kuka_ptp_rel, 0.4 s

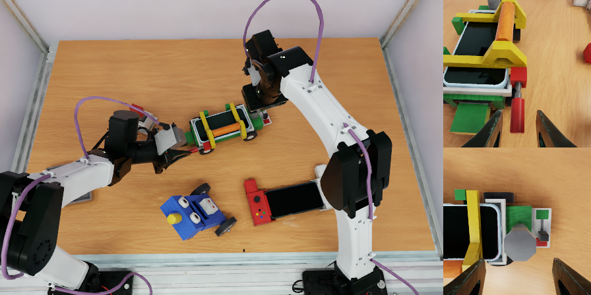R joints 23 126 118 -67 1 5, 448 -110 128, 24 9 -97, 32 -95 -1, 52. L joints -17 99 43 10 45 35, 336 86 83, 28 -82 -50, -94 -33 1, 27. Camera 0 -3 863, 40 -1 -92, -1 -100 1

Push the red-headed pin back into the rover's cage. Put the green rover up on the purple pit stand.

R: PTP_REL {A1 -0.07, A2 1.06, A3 -0.91, A4 1.86, A5 0.40, A6 0.21}
R: GRIP(51.6)
L: PTP_REL {A1 -0.44, A2 1.75, A3 -0.60, A4 2.66, A5 -0.35, A6 -0.45}
L: GRIP(25.8)
